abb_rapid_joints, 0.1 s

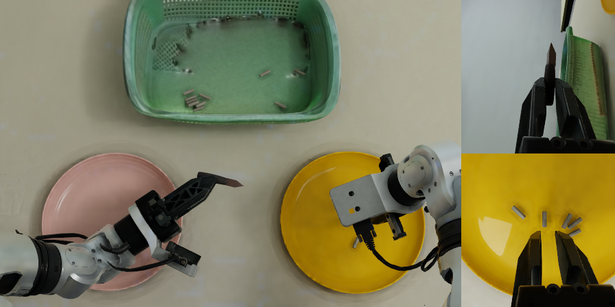R joints -62 -57 75 39 15 -22 79, 292 -183 38, -14 28 -95, 91 42 -1, 14. L joints -65 55 -119 -14 13 22 58, 294 34 107, 65 -76 9, 11 -3 -99, 11. Camera 81 -18 927, 30 3 -95, 11 -99 0
T_ROB_R: MoveAbsJ [-62.5,-57.1,75.4,39.3,15.4,-22.4,79.1], vmax, fine, tool0;
T_ROB_R: g_MoveTo 13.8;
T_ROB_L: MoveAbsJ [-65.2,54.6,-118.8,-13.6,12.9,22.3,58.3], vmax, fine, tool0;
T_ROB_L: g_MoveTo 10.7;

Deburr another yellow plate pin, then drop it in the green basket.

T_ROB_R: MoveAbsJ [-62.2,-56.4,75.7,39.1,15.2,-21.9,79.0], vmax, fine, tool0;
T_ROB_R: g_MoveTo 14.1;
T_ROB_L: g_MoveTo 0.0;
